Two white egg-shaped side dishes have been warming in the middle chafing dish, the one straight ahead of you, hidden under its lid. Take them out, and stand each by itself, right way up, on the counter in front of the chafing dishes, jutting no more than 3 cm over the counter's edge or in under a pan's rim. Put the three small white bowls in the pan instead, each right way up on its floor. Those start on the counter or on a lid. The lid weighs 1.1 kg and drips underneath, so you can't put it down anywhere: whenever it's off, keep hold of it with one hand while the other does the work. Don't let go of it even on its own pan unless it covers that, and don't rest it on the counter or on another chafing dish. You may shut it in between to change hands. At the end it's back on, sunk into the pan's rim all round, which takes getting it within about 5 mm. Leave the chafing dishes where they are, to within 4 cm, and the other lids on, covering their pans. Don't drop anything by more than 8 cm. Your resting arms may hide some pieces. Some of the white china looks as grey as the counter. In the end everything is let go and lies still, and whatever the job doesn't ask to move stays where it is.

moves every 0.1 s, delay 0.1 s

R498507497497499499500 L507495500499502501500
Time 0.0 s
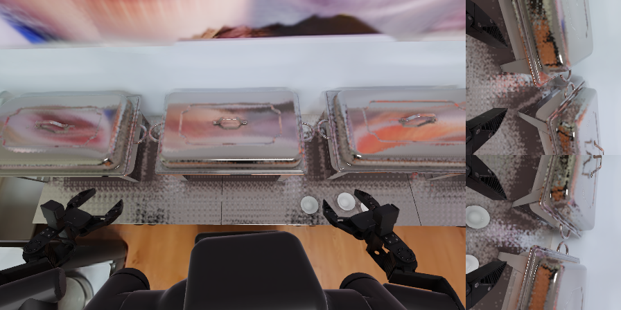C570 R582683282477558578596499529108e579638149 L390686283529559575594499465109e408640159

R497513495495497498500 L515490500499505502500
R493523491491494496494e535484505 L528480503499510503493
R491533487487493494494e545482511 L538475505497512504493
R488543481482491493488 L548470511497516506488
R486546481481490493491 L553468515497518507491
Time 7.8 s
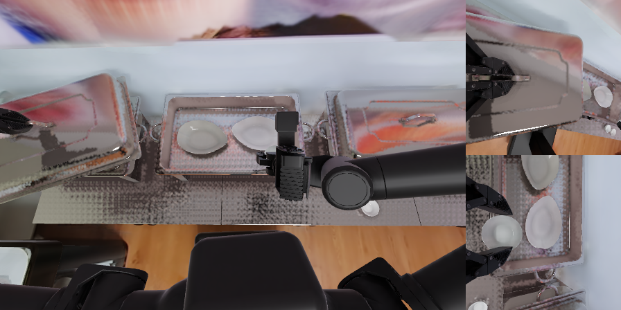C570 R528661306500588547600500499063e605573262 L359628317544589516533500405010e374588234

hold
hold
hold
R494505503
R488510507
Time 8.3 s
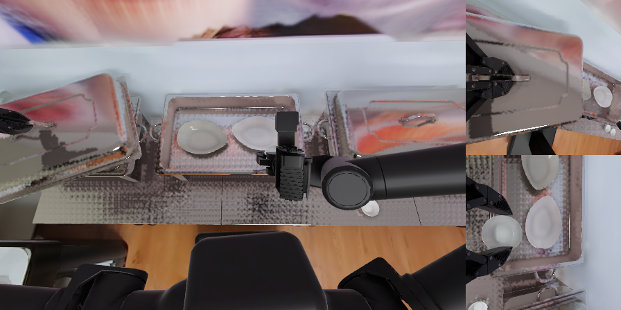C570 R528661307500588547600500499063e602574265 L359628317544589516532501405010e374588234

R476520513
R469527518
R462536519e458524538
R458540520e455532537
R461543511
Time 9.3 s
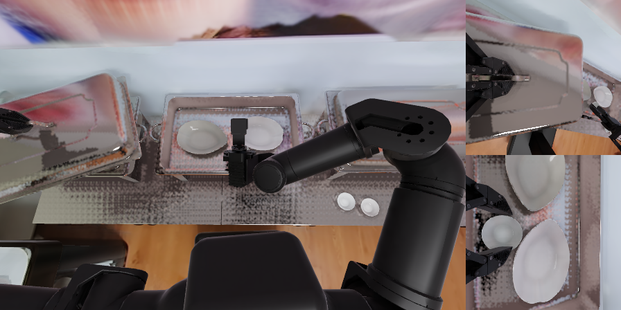C570 R502691319500588547600500499063e574591286 L359628317544589516532501405010e374588234

R500513499500500499515e501515502
R500507497499500500515
R499502498499500500512
R499501499500500500505
hold
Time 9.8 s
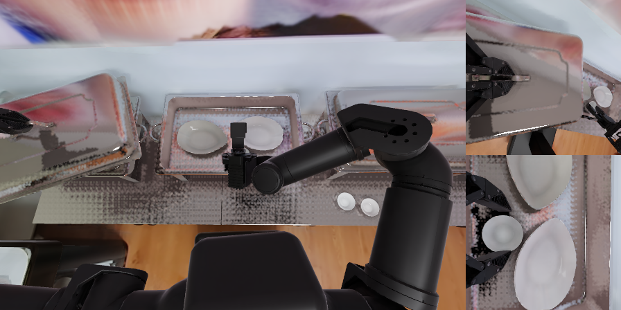C570 R502695319501588547600500499077e573595287 L359628317544589516532501405010e374588234

hold
hold
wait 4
R500490500
R500481500
R502472504504490496496
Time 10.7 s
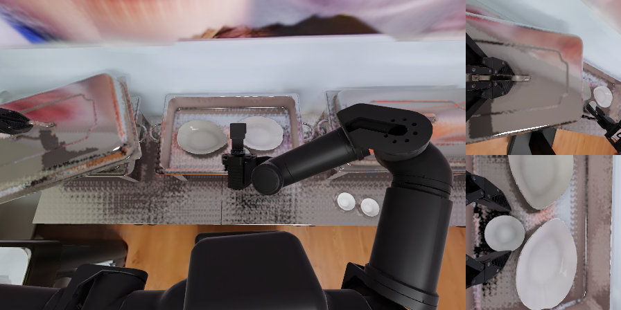C570 R502692318501588547600499499077e574592286 L359628317544589516532501405010e374588234

R505471506507480492500
R513474509509474489490
R519477510510472488492
R523480511510472487488e523472483
R525482511510472487491e524476481
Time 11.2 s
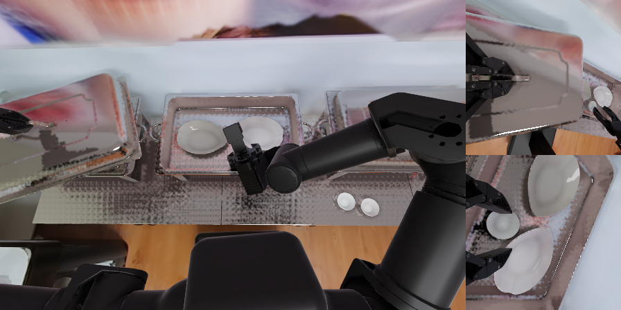C570 R508681320492581558587477543066e581578280 L359628317544589516532501405010e374588234

R526486509510473488487
R528488507510473487491
R529492504510472487488
R530494503510472487491
R531499499509473487488
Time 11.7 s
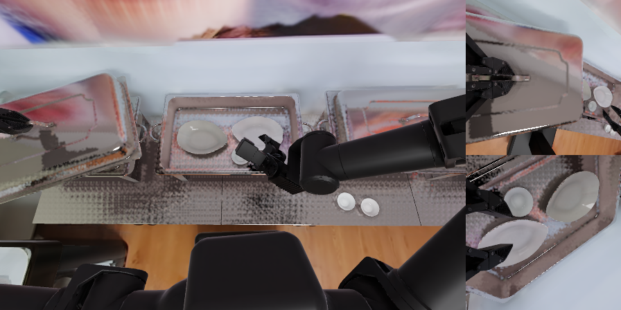C570 R519676323476573564546451574049e593570269 L359628317544589516532501405010e374588234

R530501498510474487491
R530505496510474487488
R530507495509473487491e534505471
R530508495508475488488e530504471
R528508495508477489492
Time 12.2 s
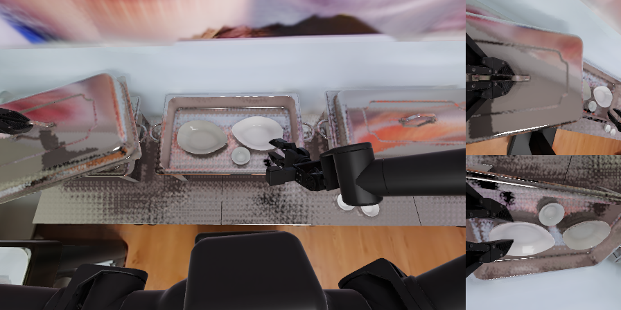C570 R531678320459569560491432573033e606568258 L359628317544589516532501405010e374588234

R521508498506484492493
R516507502503491495500
R507504502501496497500
R504501502
hold
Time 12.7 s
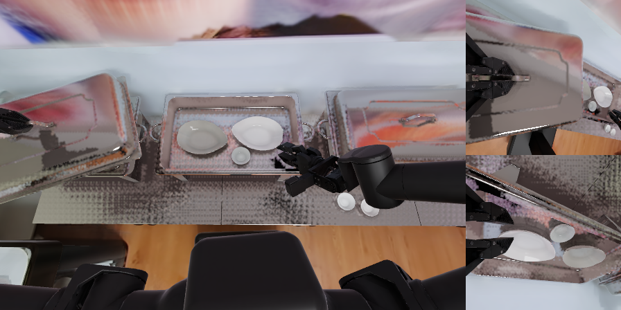C570 R537681320455570556473430566027e609567254 L359628317544589516532501405010e374588234

hold
R500499502
R500499502
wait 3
R496505503501499500500
R492510505
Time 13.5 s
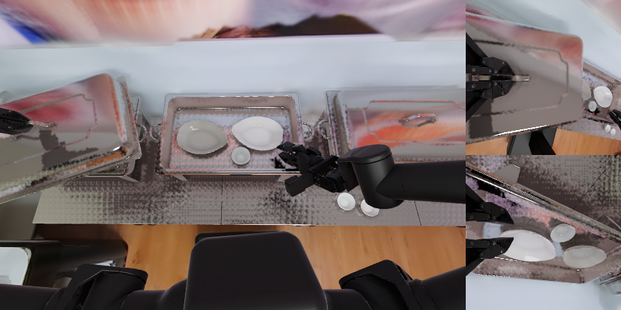C570 R537681321455569556473429565027e608568256 L359628317544589516532501405010e374588234

R488516506500498500500
R485518509
R488516509
R490513507
R495508504499499500473
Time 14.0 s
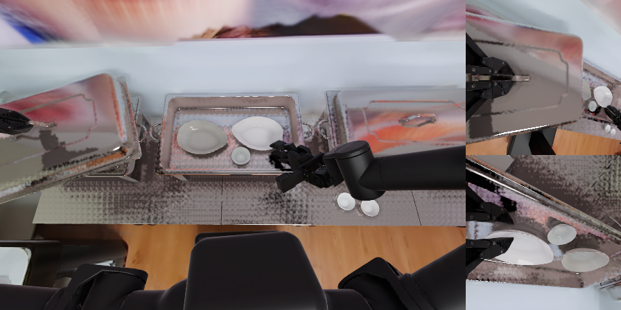C570 R531688325454569556472429564027e605573263 L359628317544589516532501405010e374588234

R498506499499499500473
R499502498500500500483
R500501498
R501495498
R501488499
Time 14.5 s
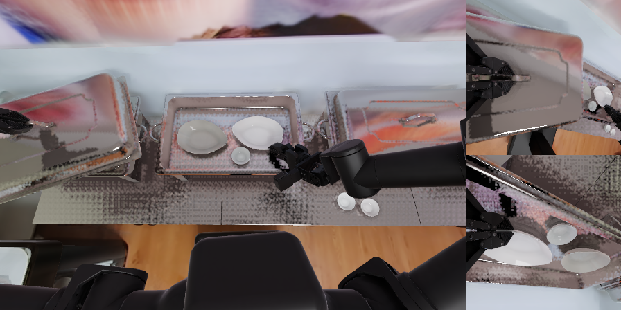C570 R530688325454569555471429565002e604574263 L359628317544589516532501405010e374588234

R500477500
R499470501e512487479
R497471503e512490480
R498476504
R498486503
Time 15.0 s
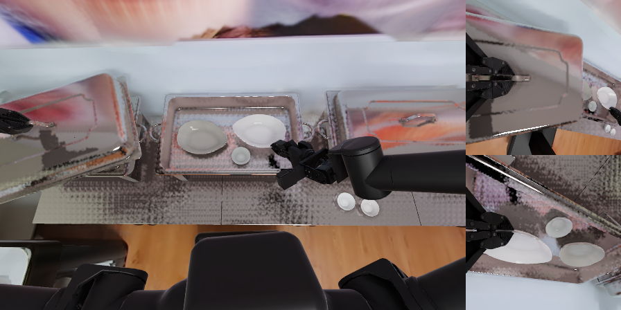C570 R531679324454570555471430565002e607569258 L359628317544589516532501405010e374588234

R498493503
R498497501
R498497501
R498496501
R498496501
R498497502
R499498501
